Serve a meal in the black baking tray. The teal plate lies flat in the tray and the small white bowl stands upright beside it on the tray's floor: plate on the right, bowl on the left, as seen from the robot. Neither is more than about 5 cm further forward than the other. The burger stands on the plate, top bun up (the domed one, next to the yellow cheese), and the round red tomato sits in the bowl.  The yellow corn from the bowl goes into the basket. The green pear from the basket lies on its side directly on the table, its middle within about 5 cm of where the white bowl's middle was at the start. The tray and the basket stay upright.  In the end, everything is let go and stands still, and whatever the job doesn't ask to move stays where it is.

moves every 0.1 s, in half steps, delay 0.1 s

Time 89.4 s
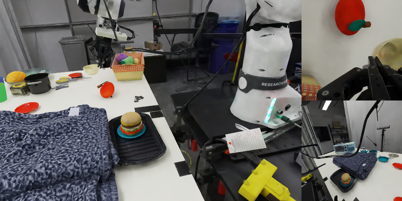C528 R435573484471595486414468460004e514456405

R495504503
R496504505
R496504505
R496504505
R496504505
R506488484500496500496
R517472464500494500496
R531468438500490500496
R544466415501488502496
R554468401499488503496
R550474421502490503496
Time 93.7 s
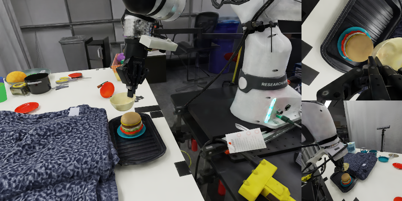C528 R483570389483595475440470426004e568421393

R542504433499494506496
R542516433500494507496
R547526426499494506496
R538524446501494504496
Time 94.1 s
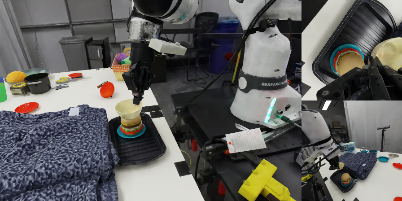C528 R489571377483595473443468424004e569421393

R529546471502494503496
R516570494
R507590507505498504496e386528372
R496598515508498504496e376540350
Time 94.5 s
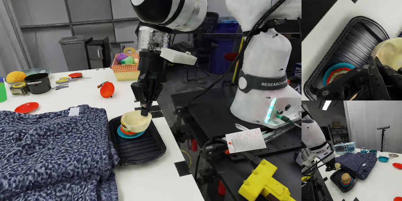C528 R494577371482594470445465424004e563422387

R488604515509496503496e375552345
R485598517510496501496
R485590517512496499496
R487572516510498501496
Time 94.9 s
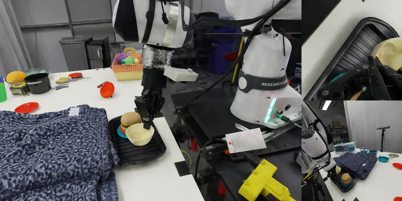C528 R494589371482594470445466424004e551427372

R488556515508500502496
R491538516
R493526514
R493516512502500503521
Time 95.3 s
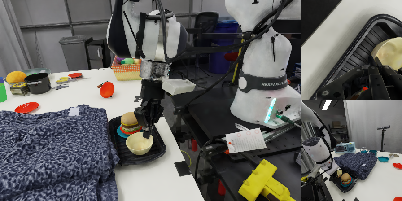C528 R493595372483595473446468422004e544432363

R495510511502500503521
R497506509502500503520
R497504509501500504511
R498502508
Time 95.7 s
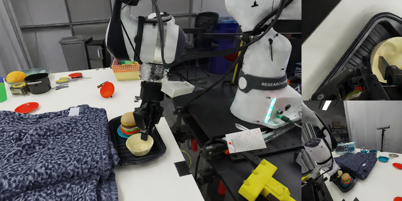C528 R493596372483595473446468422024e542433362

R498502508
R499502510
R500502507
R501502504
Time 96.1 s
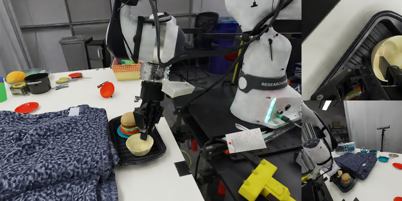C528 R492596373482595473446467422025e542433362

hold
hold
hold
R504482502
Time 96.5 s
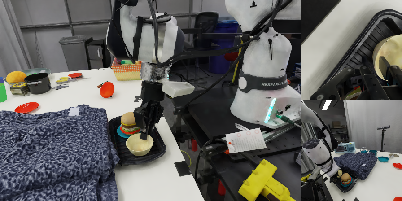C528 R492596373481594473447467422025e543432363

R507462510
R511428517
R517394522
R518368517
R519354504495504503500
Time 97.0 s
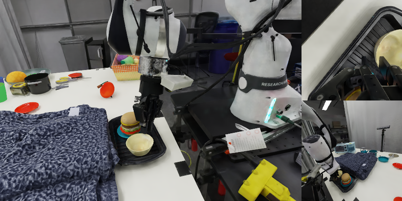C528 R492591377484596476447471420025e547429369

R521366491490506507540
R520382487490506507540e692466658
R518410488491506508540e655482610
R515436490494506509540e616492569
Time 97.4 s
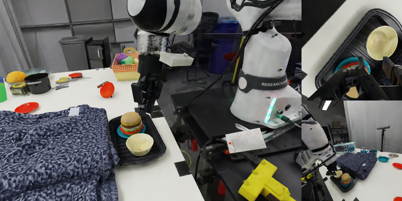C528 R493575378486596475447471421045e565422389

R513462491496506508540
R513482491498504504535
R511492491499502503526
R508494494501502502518
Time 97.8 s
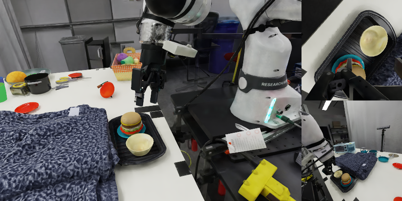C528 R494571378482595472446467422079e575421395

R507494493501502502509
R506494494
R506494494
R502496496
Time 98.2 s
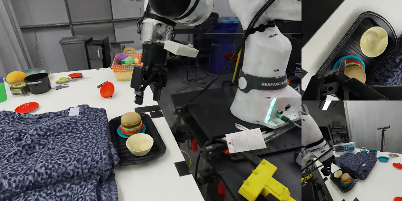C528 R495571377482595473446468422088e576421396

R501498497
hold
hold
hold
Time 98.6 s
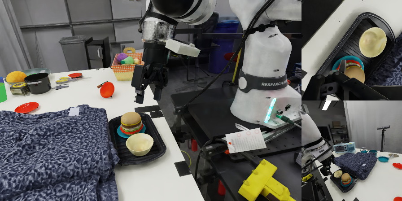C528 R495570377481594473446467423088e577421397

hold
hold
hold
hold
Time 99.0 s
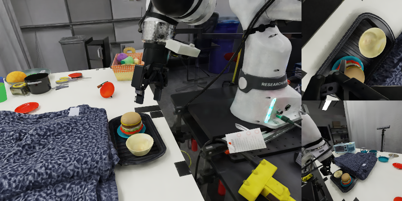C528 R495570377481594473446467423088e577421397

R491500508e491500494
R469498526502504499500e477498484
R435494553504510499500e458500473
R396490593506518498500e430502460
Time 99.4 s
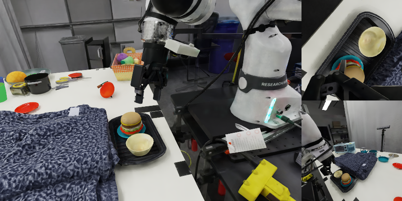C528 R493569378480594473445467424088e576421396

R367492632507524496500e397506451
R350500665507526493500e367516452
R343512694506526491500e339530461
R349526716505524489500e318546480
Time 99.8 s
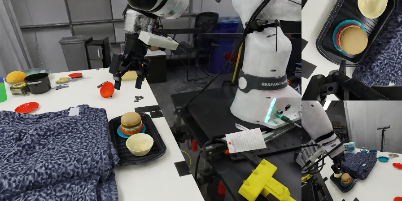C528 R476565396474594479435467431088e568421393

R359542731504522488500e308562504
R401544669502514489500e349556507
R413552671499512488500e352568527
R424560671496512491500e361578545
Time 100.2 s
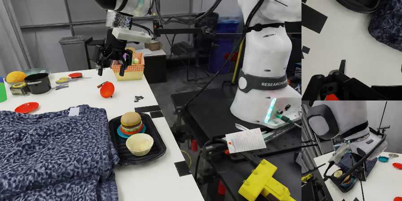C528 R458567431475596488425473440088e546428393

R428562688494512492500e367588564
R441568693491512494500e377596579
R457570673489510495500e395596584
R466566636489506498500e419586576
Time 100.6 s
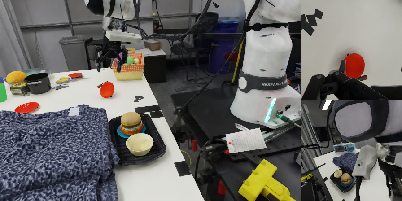C528 R452573459478597490419476447088e532437400

R470554585490502499500e441568559
R470538537490498499500e462546537
R472524504489496502500
R475514488489496502500
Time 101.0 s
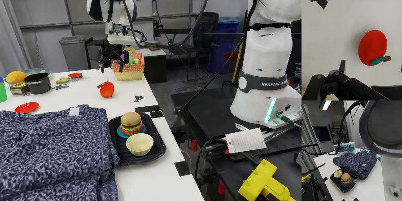C528 R451579472480597491417478449088e525444406

R481508486491496504500
R487506487491498504500
R489508491489498502500
R491508494492498503500
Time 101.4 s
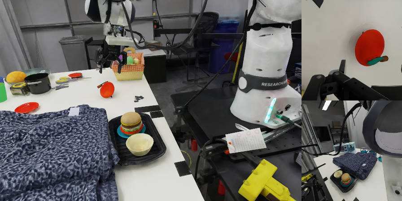C528 R449579470479597489417476449088e524445407

R494506499494498502500
R497506499
hold
hold
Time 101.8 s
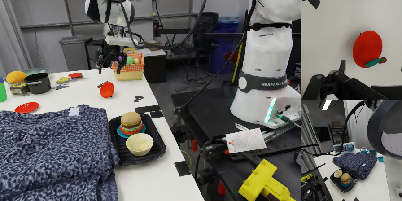C528 R449580470479597486418474449088e524446408

hold
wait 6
R496518498
R491538494502502499500
R487556492
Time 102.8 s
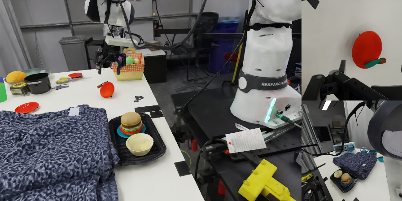C528 R448581470478597485418474449088e523446408

R484568494503504501500
R480574499
R481574503
R480570506
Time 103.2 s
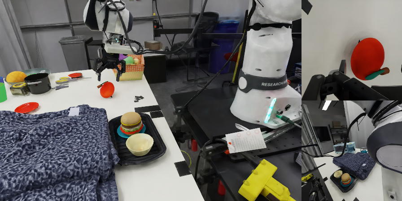C528 R447590466479596484417474451088e519451409

R479564509
R482552512
R484540513
R487528513
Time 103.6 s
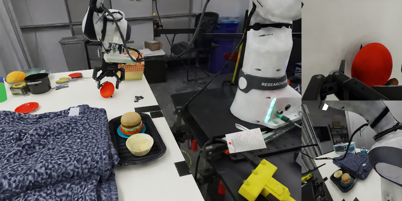C528 R445597465479597485417474451088e516456410

R489520512
R492512513
R493508512
R493506512
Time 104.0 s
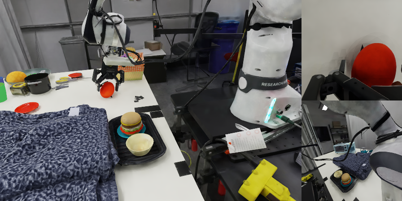C528 R444600466479597485417474451088e515458410

R495506511
R497506509503500501460
R497506507503500501460
R498504504502500499460
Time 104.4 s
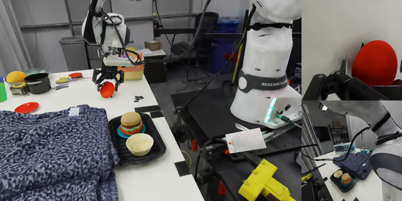C528 R444600467478597486417474451081e515458411

R498502501500500500460
R500500500500500500460
R502500499500500500460
R502500499500500500460
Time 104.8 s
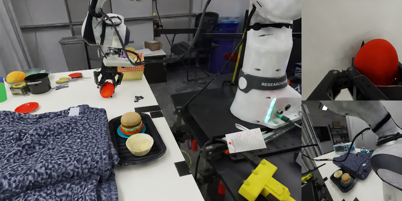C528 R443601467478597487417474451058e514459411

R502500499500500500460
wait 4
R502476499
R502452499
R503412498
R505374497
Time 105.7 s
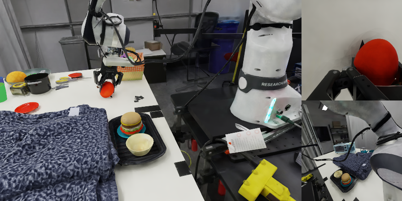C528 R442598468477596487417474450058e516457411

R511368491
R518378481495500496490
R524416474494502494490
R528452474494502492490
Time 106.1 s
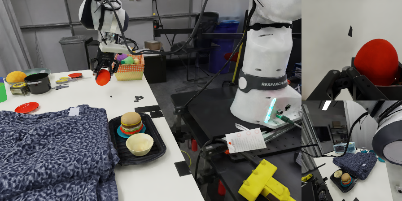C528 R440582470475596488418472449058e520450408

R529478476494502492490
R527490479496502491490
R524490482496502491490
R521488484497500492490
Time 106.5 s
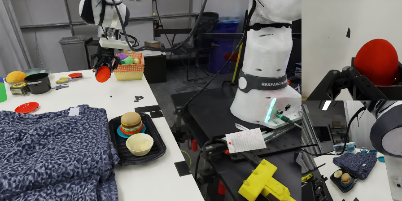C528 R441581469476596488418473450058e521448407

R516484484497500495490
R511486488
R507488493
R503494498
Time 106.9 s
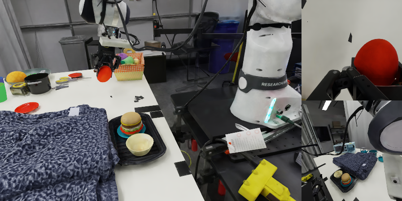C528 R443579467478597487417474450058e522447406

hold
hold
R498504501
R497504502
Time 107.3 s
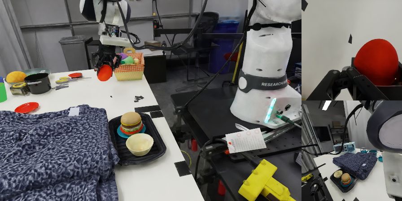C528 R444579467478597486417474450058e523446406

R497504502
R497504502
R497504502
R497504502
R497504502
R507490481502496499490
R517478460504492499490
R528476433506488498490
R539474414508486497490
R548474406509484499490
R543478428509488499490
